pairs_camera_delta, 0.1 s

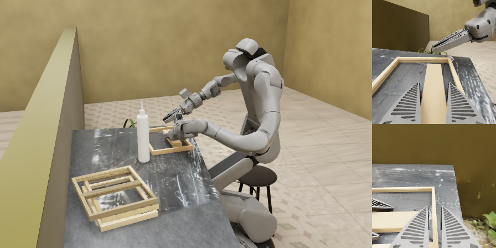R -116 -23 2145, -83 56 -7, -29 -33 90, 29. L -80 67 2029, -29 14 95, 95 -11 31, 65. Camera 780, 0 -94 -34

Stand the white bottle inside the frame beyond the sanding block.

R: position x=+0 y=+0 z=+1 grip=+2 | L: position x=+0 y=-6 z=-3 rotation rx=-0.1 ry=-0.2 rz=-0.2 grip=+2
